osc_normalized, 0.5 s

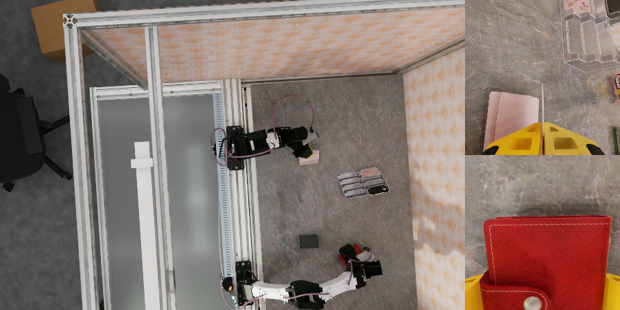R 493 -218 25, 19 12 -97, 51 -86 -1, 81. L 331 257 54, 71 -48 -51, 9 -66 75, 0. Camera -54 286 2000, 2 -1 -100, 100 -7 2

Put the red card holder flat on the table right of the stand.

[0.005, -0.003, -0.047, 0.001, -0.004, 0.000, -0.50, 0.006, -0.008, -0.056, 0.005, 0.001, -0.012, 1.00]
